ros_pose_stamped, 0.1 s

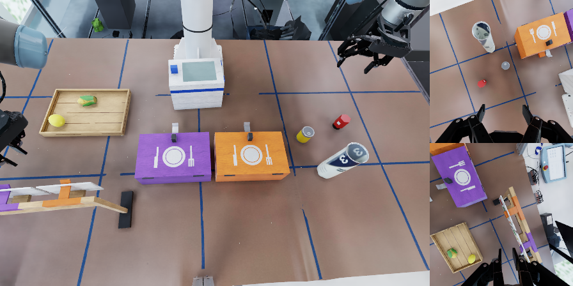R 653 -429 349, 6 -13 -99, 93 -34 10, 28. L 368 515 316, 0 0 -100, -36 -93 0, 87. Camera 850 -8 793, -43 7 -90, 7 100 5
right_pose: {position: {x: 0.6532, y: -0.4294, z: 0.3493}, orientation: {x: 0.820, y: 0.568, z: -0.014, w: 0.073}}
right_gripper: {position: 0.0281}
left_pose: {position: {x: 0.3675, y: 0.5147, z: 0.3157}, orientation: {x: -0.983, y: 0.181, z: 0.001, w: 0.002}}
left_gripper: {position: 0.0875}

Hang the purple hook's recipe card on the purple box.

right_pose: {position: {x: 0.6919, y: -0.4965, z: 0.3186}, orientation: {x: 0.752, y: 0.658, z: -0.013, w: 0.028}}
left_pose: {position: {x: 0.3676, y: 0.5148, z: 0.3158}, orientation: {x: -0.983, y: 0.181, z: 0.001, w: 0.002}}
left_gripper: {position: 0.0876}
